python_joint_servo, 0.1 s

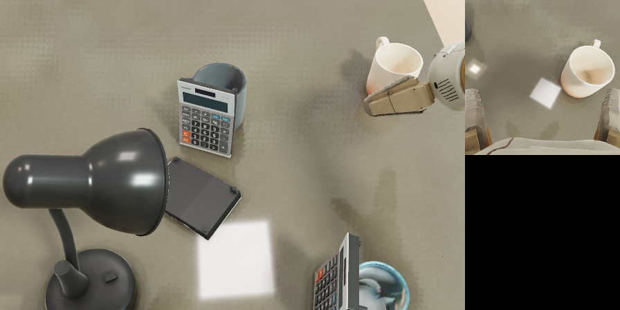R joints 1 19 -5 64 21 58 -37, 659 -289 143, 65 27 -71, 47 -88 10, 141. Camera 159 32 671, 59 -6 -81, -10 -100 0
arm.servo_j([0.020, 0.338, -0.095, 1.113, 0.371, 1.004, -0.641])
arm.gripper.move(0.141)

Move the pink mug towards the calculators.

arm.servo_j([-0.014, 0.441, -0.104, 1.022, 0.435, 0.988, -0.682])
